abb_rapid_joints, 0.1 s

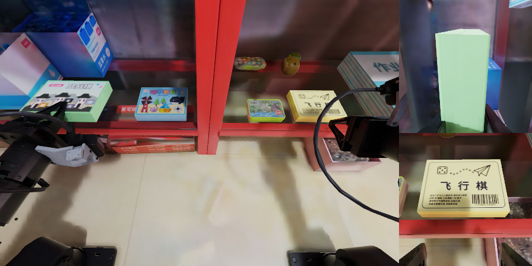R joints 6 48 53 -44 5 4, 270 -306 79, 78 0 -63, 0 -100 0, 60. L joints -17 27 27 -5 -12 89, 266 274 114, 99 -9 -8, -8 1 -100, 26. Camera 62 7 375, 52 1 -85, 2 -100 0
T_ROB_R: MoveAbsJ [6.1,47.8,52.9,-43.8,4.9,4.0], vmax, fine, tool0;
T_ROB_R: g_MoveTo 60.4;
T_ROB_L: MoveAbsJ [-17.1,27.5,27.1,-4.8,-11.7,89.2], vmax, fine, tool0;
T_ROB_L: g_MoveTo 25.6;

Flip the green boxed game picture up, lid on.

T_ROB_R: g_MoveTo 59.8;
T_ROB_L: MoveAbsJ [-16.9,27.4,29.6,-4.6,-11.6,89.6], vmax, fine, tool0;
T_ROB_L: g_MoveTo 11.8;
